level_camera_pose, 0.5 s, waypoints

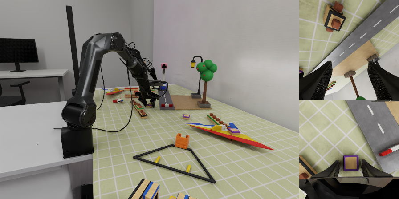R 2 304 927, 22 88 42, 90 -1 -44, 47. L 21 206 1142, 58 81 -13, 64 -34 69, 60. Camera 319, 0 28 96, 100 -1 0
R501576482522588542590499456047 L505552536558581487564466569060

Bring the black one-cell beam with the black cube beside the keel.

L495555548545589497589455507061
